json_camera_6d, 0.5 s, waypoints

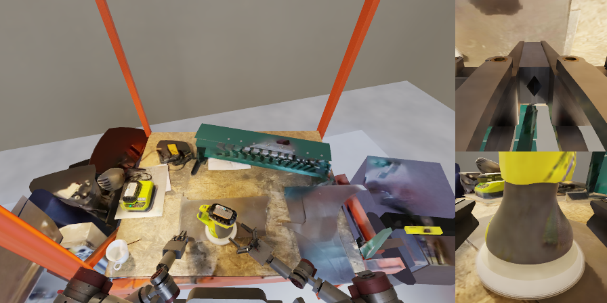R 36 396 1125, -76 -47 45, 65 -56 52, 82. L -228 431 1180, 8 -9 99, -100 -5 8, 0. Camera 1206, -1 -68 -74
{"right": {"position": [0.036, 0.396, 1.125], "rotation": [-0.010, -0.686, -0.727, 0.650, -0.557, 0.517], "gripper": 0.082}, "left": {"position": [-0.228, 0.431, 1.180], "rotation": [-0.039, 0.995, 0.092, -0.996, -0.046, 0.077], "gripper": 0.000}}

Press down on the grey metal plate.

{"right": {"position": [0.034, 0.394, 1.126], "rotation": [-0.010, -0.684, -0.729, 0.653, -0.557, 0.514], "gripper": 0.082}, "left": {"position": [-0.231, 0.432, 1.182], "rotation": [-0.038, 0.994, 0.102, -0.996, -0.046, 0.075], "gripper": 0.000}}
